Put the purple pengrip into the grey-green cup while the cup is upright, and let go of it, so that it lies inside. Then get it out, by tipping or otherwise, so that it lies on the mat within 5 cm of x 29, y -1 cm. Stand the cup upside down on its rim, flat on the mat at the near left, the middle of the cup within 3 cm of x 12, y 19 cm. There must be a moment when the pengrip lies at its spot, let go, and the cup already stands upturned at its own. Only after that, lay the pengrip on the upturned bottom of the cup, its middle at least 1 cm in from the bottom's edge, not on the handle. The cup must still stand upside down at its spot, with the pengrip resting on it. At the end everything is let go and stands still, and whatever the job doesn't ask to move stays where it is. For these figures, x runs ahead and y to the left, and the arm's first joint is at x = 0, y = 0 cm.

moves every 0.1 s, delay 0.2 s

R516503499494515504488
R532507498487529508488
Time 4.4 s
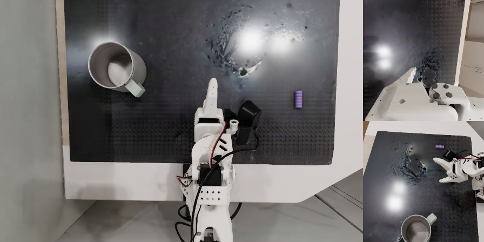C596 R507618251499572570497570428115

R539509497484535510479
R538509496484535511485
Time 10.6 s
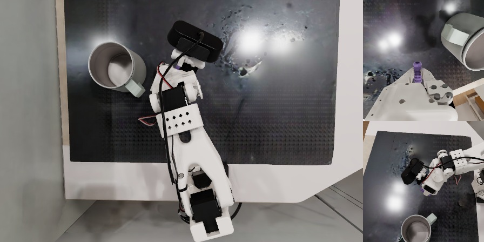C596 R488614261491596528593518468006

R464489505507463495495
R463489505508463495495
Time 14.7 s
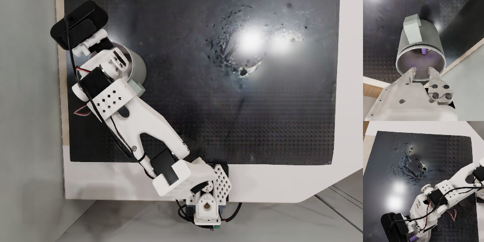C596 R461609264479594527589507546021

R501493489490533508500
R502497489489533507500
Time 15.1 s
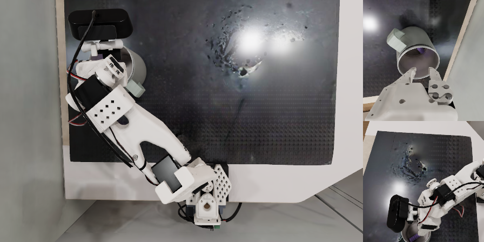C596 R461606262478594526598522502021

R501501493490534506500
R502502492490534505500
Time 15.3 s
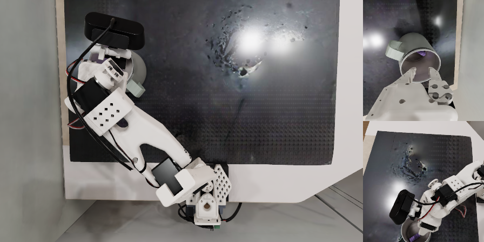C596 R461606261480595524593526475021

R502501493490534505500
R502502493490534504500
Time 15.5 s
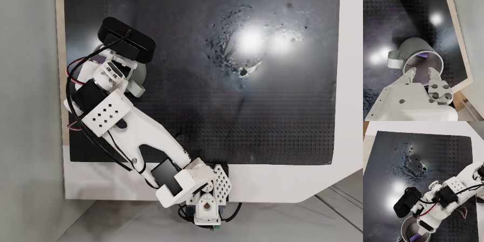C596 R462607260481596522582528450021

R501503493491534504500
R501505493491534503500
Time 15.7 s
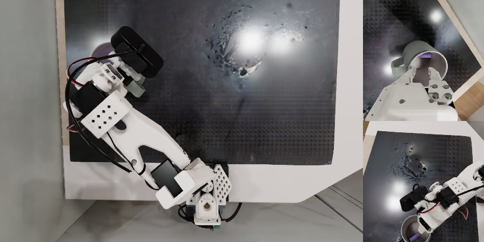C596 R462608259482596520564527428021

R502508493490532501500
R502510493490531499500
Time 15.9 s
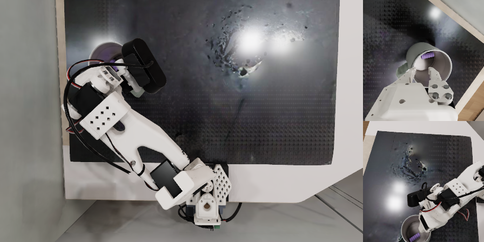C596 R462608258483597518536523410021

R502518495490517495500
R501525497491503492500
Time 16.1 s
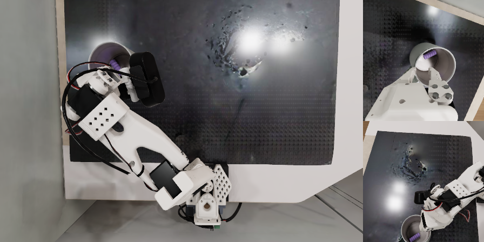C596 R462609257484597516519519404021

R501516497494500495500
R500505498498500498500
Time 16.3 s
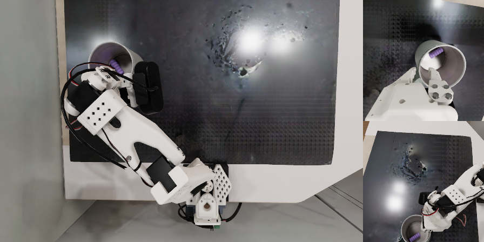C596 R463614256490599510511511401021

R500499498500499500479
R500499499500500500479
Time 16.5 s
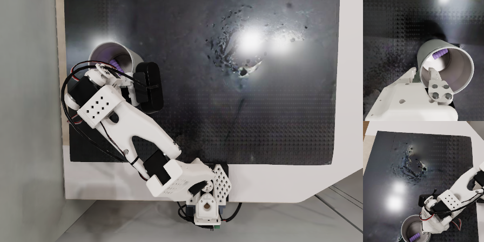C596 R463617256493600507511507401021

R499498499500500500488
R500498499500500500488
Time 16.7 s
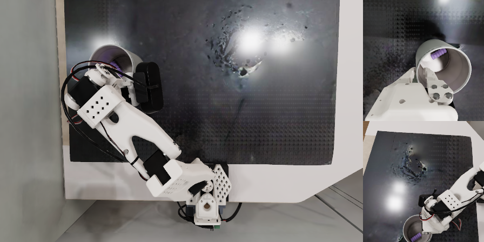C596 R463617256493600507511507401013

R500499499500500500488
hold
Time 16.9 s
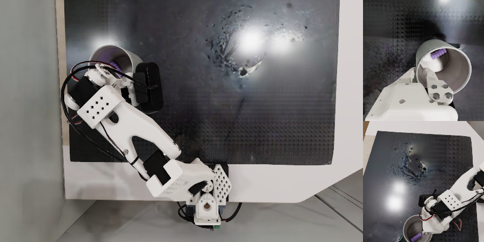C596 R463617256493600507511507401013

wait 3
R506499502500485498490
R513498505500471496490
R514500508500468496490
R513501510500468497490
